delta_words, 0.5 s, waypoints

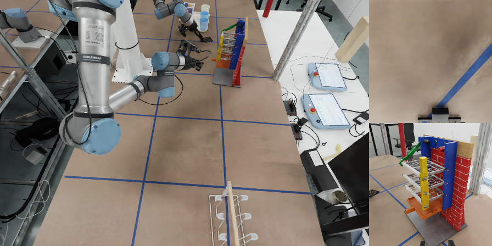R 88 696 885, 61 50 61, 70 0 -71, 32. L 143 931 1509, 55 80 22, -37 0 93, 48. Camera 972, 1 82 58, 100 -1 0

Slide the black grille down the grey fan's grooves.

R right 0 open 1 L right 10 down 23 away 4 tipaway 0 close 1
